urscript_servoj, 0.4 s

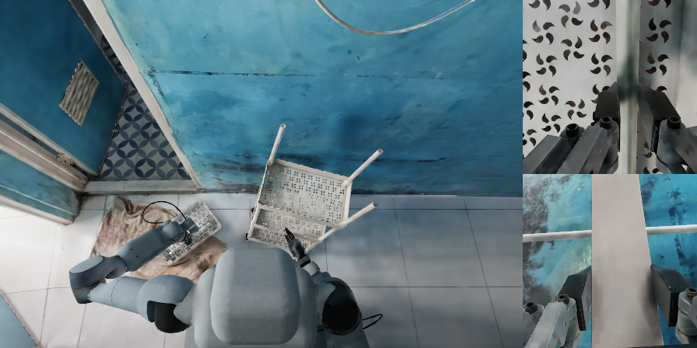R joints -116 67 25 109 -84 16 36, 267 -126 319, 87 50 -1, 6 -9 99, 44. L joints 43 -26 41 -92 -37 40 11, 281 337 48, 7 -6 -100, -76 -65 -1, 15. Camera 34 -2 1574, 37 -1 -93, 0 -100 1
servoj([-2.0190, 1.1733, 0.4418, 1.9046, -1.4620, 0.2843, 0.6331]) # right
rq_move(145) # right
servoj([0.7530, -0.4479, 0.7089, -1.6135, -0.6542, 0.7059, 0.1844]) # left
rq_move(218) # left

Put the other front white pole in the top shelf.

rq_move(255) # right
servoj([0.6885, -0.4490, 0.7979, -1.5947, -0.6848, 0.6840, 0.1751]) # left
rq_move(173) # left
